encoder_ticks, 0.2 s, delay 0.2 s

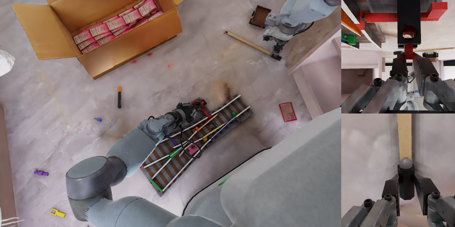R joints 9 56 -142 48 113 -20 -25, 348 -528 16, -16 -8 -98, 44 -90 0, 20. L joints 17 -61 83 -65 135 25 -15, 335 -76 72, 5 -87 -49, 100 6 0, 10. Camera 151 199 1089, 21 -14 -97, -55 -84 0
2152,2690,435,2595,3335,1824,1762,20,2245,1349,2995,1312,3582,2330,1880,10

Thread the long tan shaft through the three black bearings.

2200,2719,400,2690,3250,1889,1808,0,2245,1349,2995,1312,3582,2330,1880,0
